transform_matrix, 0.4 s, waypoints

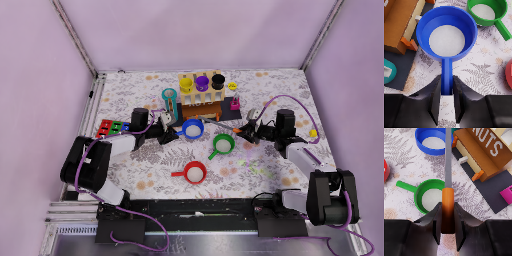R 284 -163 140, 41 86 -32, 91 -39 13, 18. L 306 103 84, 32 -85 -42, -93 -37 4, 16. Camera -180 15 967, 50 2 -86, 0 -100 -2
right matrix: 0.010 0.912 0.409 0.284 0.345 -0.387 0.855 -0.163 0.939 0.132 -0.319 0.140; gripper: 0.018
left matrix: 0.191 -0.929 0.318 0.306 -0.378 -0.369 -0.849 0.103 0.906 0.042 -0.422 0.084; gripper: 0.016

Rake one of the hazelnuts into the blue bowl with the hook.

right matrix: 0.049 0.804 0.593 0.275 0.306 -0.577 0.758 -0.158 0.951 0.144 -0.274 0.155; gripper: 0.000
left matrix: 0.216 -0.857 0.468 0.327 -0.336 -0.515 -0.788 0.057 0.917 0.013 -0.399 0.106; gripper: 0.000
